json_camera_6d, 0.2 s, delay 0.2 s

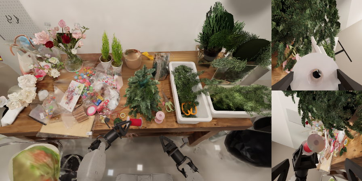R 147 265 756, -62 -71 33, 18 28 94, 86. L -43 184 779, 76 -57 31, 30 -12 -95, 58. Base. Head 0 57. Camera 949, -1 -54 -84
{"right": {"position": [0.147, 0.265, 0.756], "rotation": [0.762, -0.646, 0.044, 0.180, 0.276, 0.944], "gripper": 0.086}, "left": {"position": [-0.043, 0.184, 0.779], "rotation": [-0.579, -0.811, -0.083, 0.299, -0.117, -0.947], "gripper": 0.058}, "base": [0.000, 0.000, 0.000], "head": [0.000, 1.003]}

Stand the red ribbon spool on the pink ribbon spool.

{"right": {"position": [0.146, 0.270, 0.747], "rotation": [0.779, -0.611, 0.136, 0.034, 0.258, 0.966], "gripper": 0.086}, "left": {"position": [0.022, 0.222, 0.762], "rotation": [-0.658, -0.752, 0.037, 0.056, -0.097, -0.994], "gripper": 0.018}, "base": [0.000, 0.000, 0.000], "head": [0.000, 1.003]}
